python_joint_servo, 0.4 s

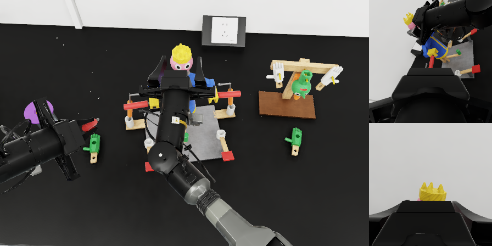R joints 41 141 -127 73 -51 99, 590 -17 280, 98 -10 17, -12 -98 14, 72. L joints 3 96 -76 -67 46 -53, 447 176 259, 64 -64 -43, -72 -30 -62, 13. Camera 135 -4 824, 49 -2 -87, -3 -100 1
right.servo_j([0.712, 2.467, -2.213, 1.278, -0.895, 1.735])
right.gripper.move(0.072)
left.servo_j([0.054, 1.675, -1.320, -1.164, 0.808, -0.919])
left.gripper.move(0.013)

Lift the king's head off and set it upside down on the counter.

right.servo_j([0.711, 2.466, -2.211, 1.279, -0.895, 1.736])
right.gripper.move(0.030)
left.gripper.move(0.000)
